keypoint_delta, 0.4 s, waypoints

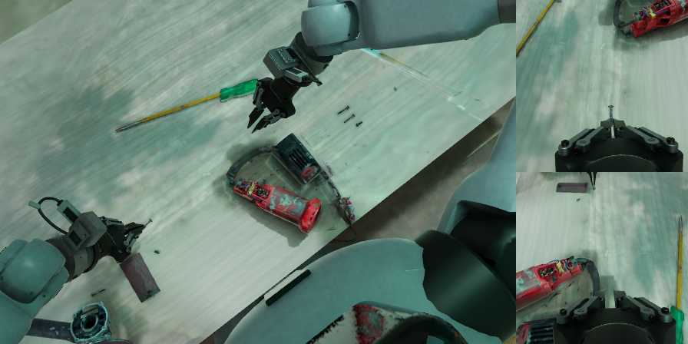R -12 904 299, -45 83 -32, -59 -1 81, 14. L -241 943 94, 33 89 31, 68 0 -73, 5. Camera 1011, 0 98 22, 100 0 0

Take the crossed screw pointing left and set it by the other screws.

R411493414510509510515509502 L563496561521487511530487507
